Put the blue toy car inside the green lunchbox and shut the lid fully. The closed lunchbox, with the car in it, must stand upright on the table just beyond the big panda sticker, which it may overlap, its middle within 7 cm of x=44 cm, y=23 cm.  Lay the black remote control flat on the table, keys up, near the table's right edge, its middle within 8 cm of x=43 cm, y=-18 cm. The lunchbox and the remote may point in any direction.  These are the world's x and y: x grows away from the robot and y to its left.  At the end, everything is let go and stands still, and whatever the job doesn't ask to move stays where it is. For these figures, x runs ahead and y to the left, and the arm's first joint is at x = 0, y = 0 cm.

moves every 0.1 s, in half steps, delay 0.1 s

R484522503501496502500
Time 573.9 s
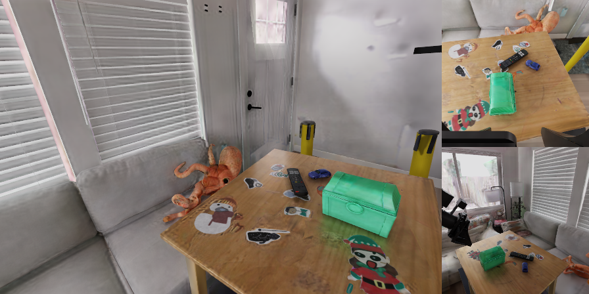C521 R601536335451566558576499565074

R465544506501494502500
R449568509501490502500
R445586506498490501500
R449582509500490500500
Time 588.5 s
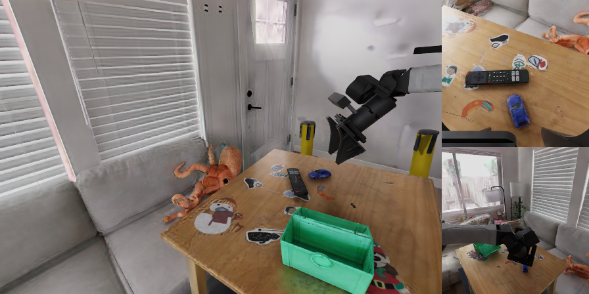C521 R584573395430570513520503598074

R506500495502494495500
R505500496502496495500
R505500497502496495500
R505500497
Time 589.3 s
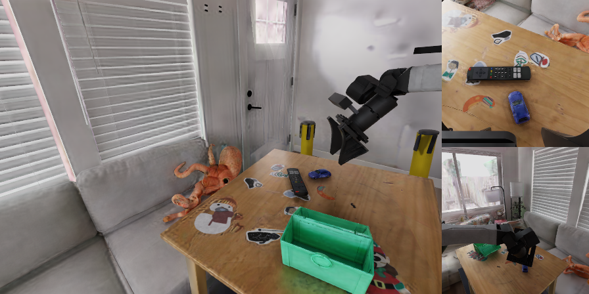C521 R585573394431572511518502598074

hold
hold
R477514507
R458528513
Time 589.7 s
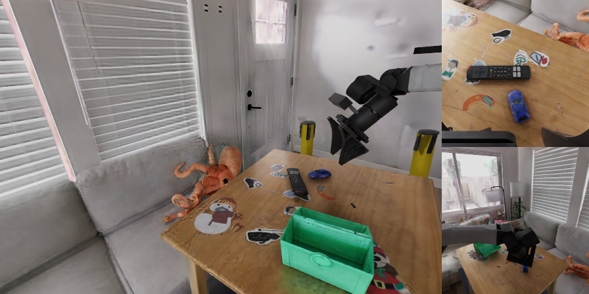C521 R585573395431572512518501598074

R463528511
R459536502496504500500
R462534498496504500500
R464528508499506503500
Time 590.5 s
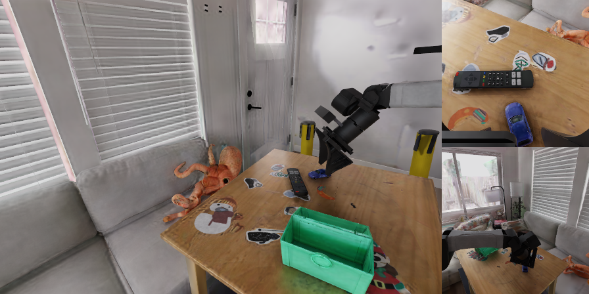C521 R577583397432573511518501598074

R484520508
R483518506
R484522503
R485526501
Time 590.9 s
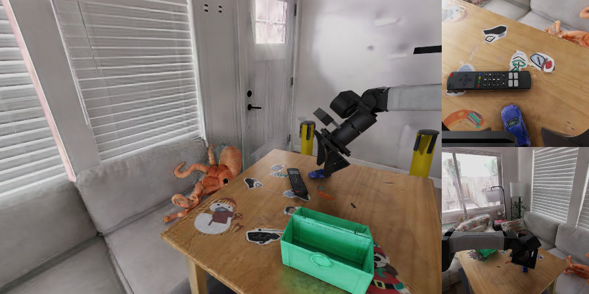C521 R576585398432572512518501598074

R487524500
R488520499
R490516498
R492514497
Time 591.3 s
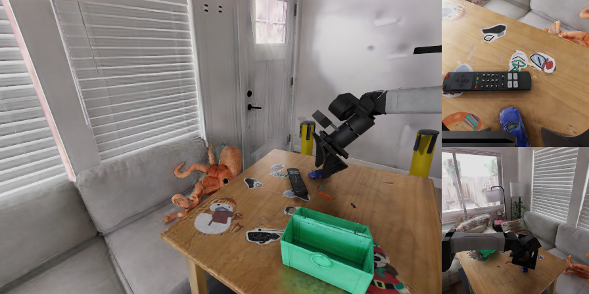C521 R576586398432572513519500598074

R492512497
R492512497
R494510496
R495506498
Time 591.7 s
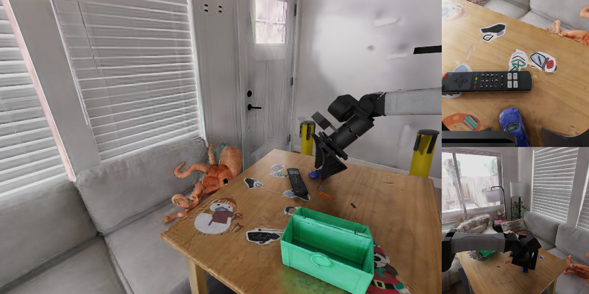C521 R575587398432572513519501598074

R497504499
hold
hold
hold
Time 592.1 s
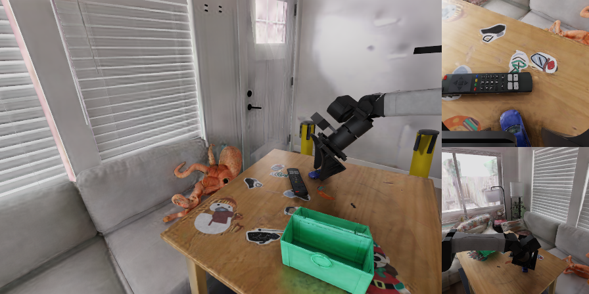C521 R575588398431572513520501598071

R502502499500500500492
R502500499500500500492
R502500499500500500483
R500496500500500500483
R502496499500500500483
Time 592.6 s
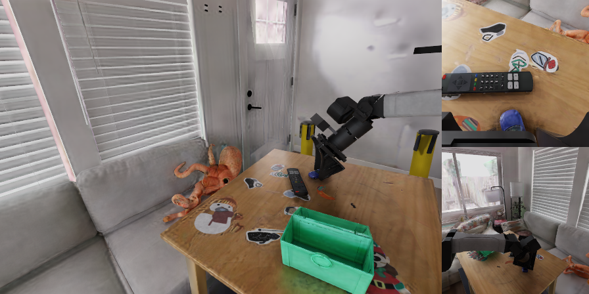C521 R575588398431572513520501598042

R502494499500500500483
R502496499500500500483
R502496499500500500483
R502496499500500500483
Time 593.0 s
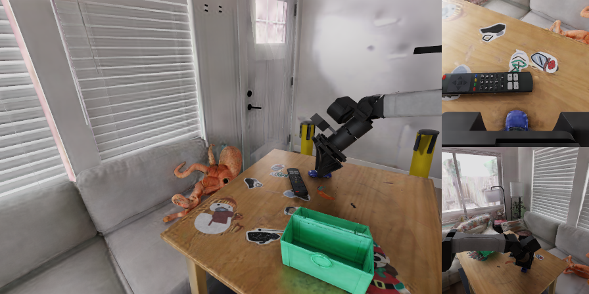C521 R574588398431571513520501598029

R502496499500500500492
R502496499500500500492
R502496499500500500492
R502496499
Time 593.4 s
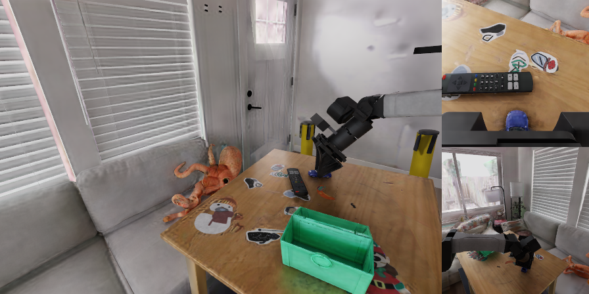C521 R574588398431571513520501598029

R502496499
R501496497
R501496497
R501496497
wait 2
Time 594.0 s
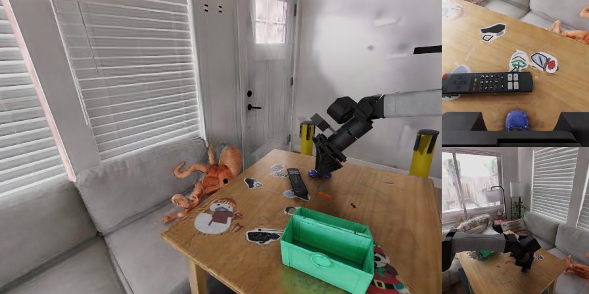C521 R575588398431571513520501598029

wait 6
R497452504508500503490
R495406509515500508490
R491402500516502506490
R485404496516502506490
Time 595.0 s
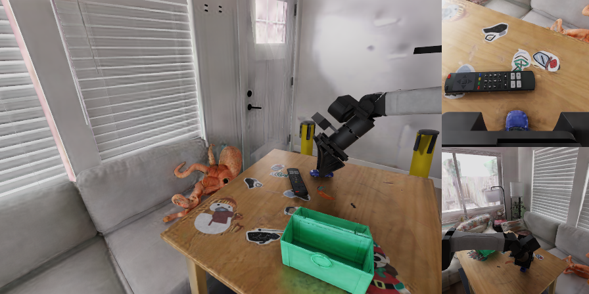C521 R575584396431572513520501598029

R476416478512506501490
R467432463507508497490
R463444445504510494490
R459440442503510492490
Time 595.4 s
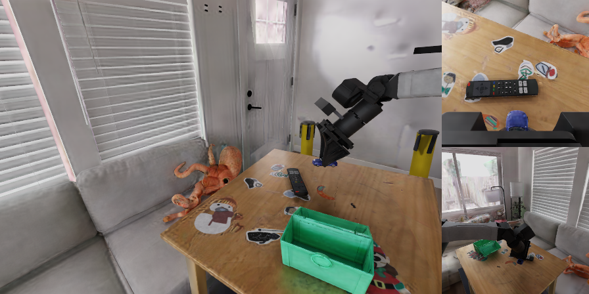C521 R572574387435575514521501598029

R466440456505512496490
R470436461505514497490
R475440452504516494490
R476446449501516493490
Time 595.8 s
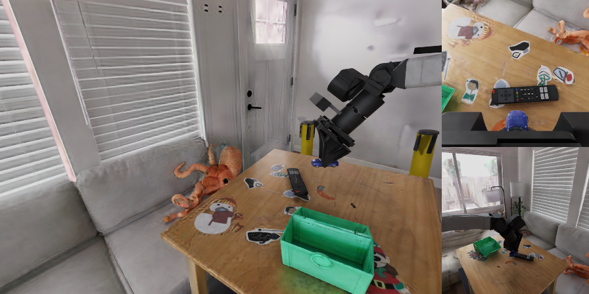C521 R568568378439577515525501597029

R472448445500516491490
R469452435500516491490
R472458436498516492490
R475462432498516490490
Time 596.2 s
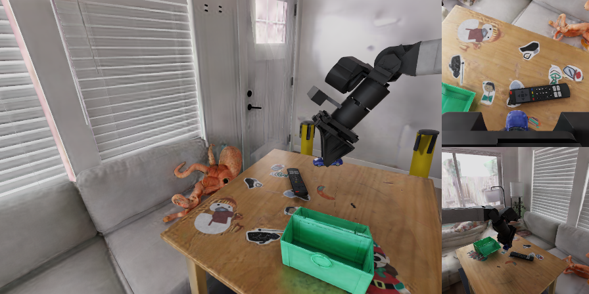C521 R563562365445582516529501596029

R473462433498518492490
R475466439498518492490
R473470433498518492490
R472474431498518492490
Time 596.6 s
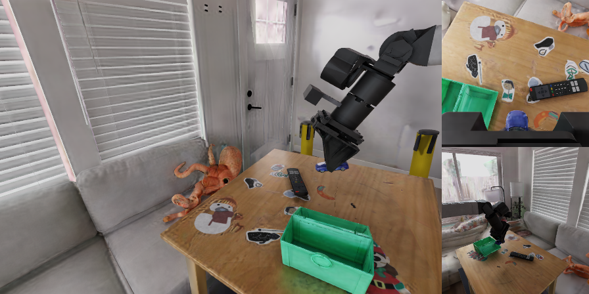C521 R560560354452586516534502594029

R472476436498518492490
R470480432498518492490
R469484431499518494490
R466482439502518495490
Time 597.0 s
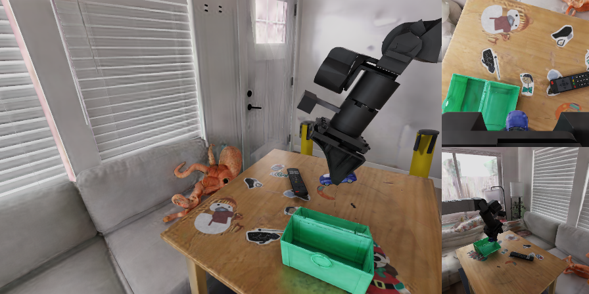C521 R556560341460591514539503592029

R464488438501518497490
R465492439501518497490
R465496446501518497490
R471496467502516499490
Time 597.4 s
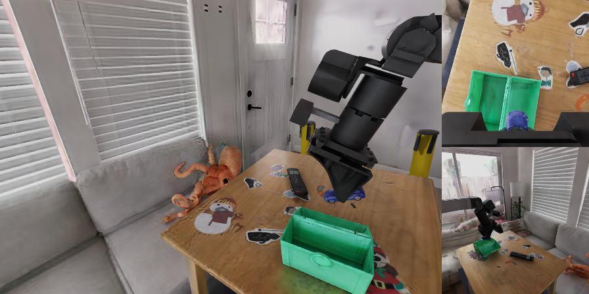C521 R553561328467593514543502590029

R473500475503514501490
R472508482503514501490
R473514484501512502490
R473518484500510500490
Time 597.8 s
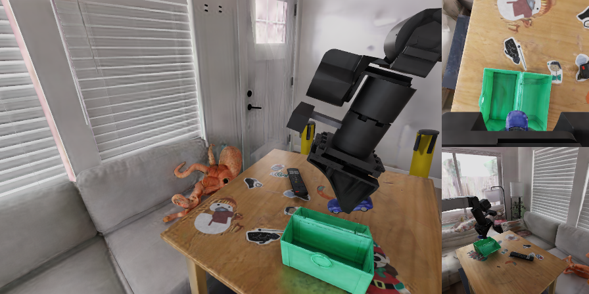C521 R552561323470594516548501588029

R471520485500508500490
R472522487500506500490
R473522491
R472520493501506502490
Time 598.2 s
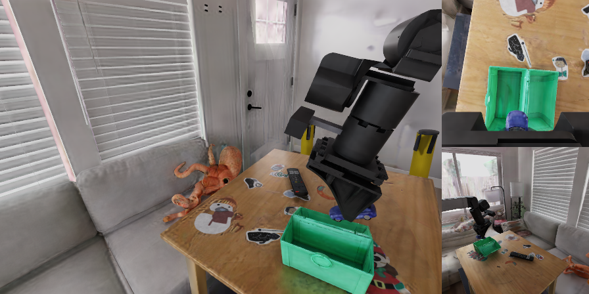C521 R550562319472595515550501587029

R472520493
R473520495
R475520499
R477520502
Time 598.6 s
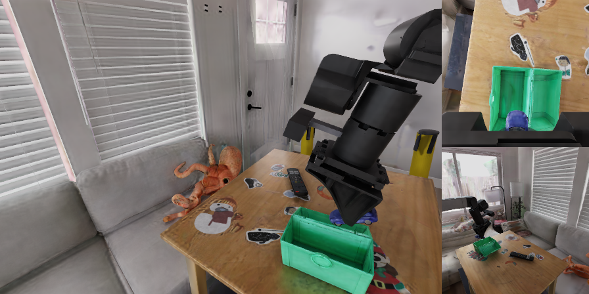C521 R550562317472595515550501586029

R478520506
R478520506
R478520506
R478518506
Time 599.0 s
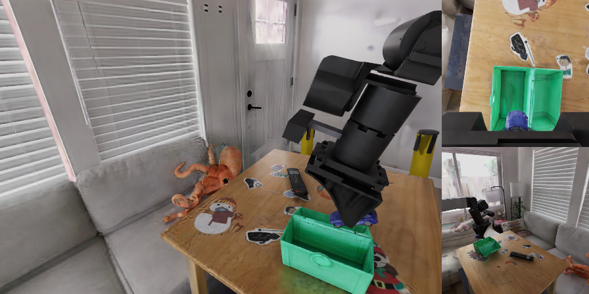C521 R550564317473595515551501586029

R480506505
R483494506503500505490
R487486506503500505490
R491490504
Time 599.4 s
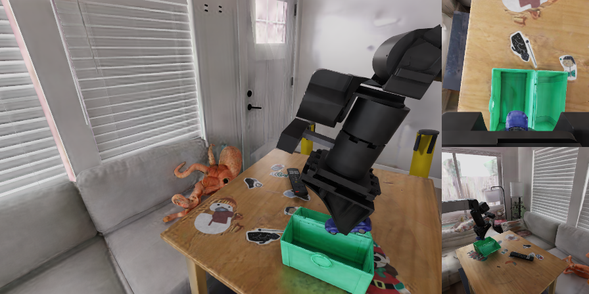C521 R547565318472595516551501586029

hold
R505504497
R505506497
R505506497
R505506497
R505504497
R505504497
R505504497
R505504497
R504502498
R489522501499506498490
R473540504499512498490
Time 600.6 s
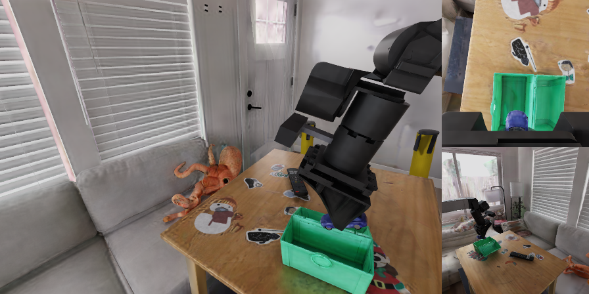C521 R547565318472595516552501586029

R468552507500512500490
R466548507502510504490
R471534509503508507490
R476514509504506509490
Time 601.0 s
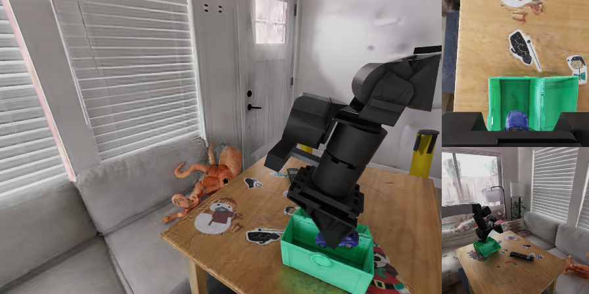C521 R544574318476596516556500583029

R478514510504504509490
R482518509503502507490
R485522505503500505490
R486520504503500505490
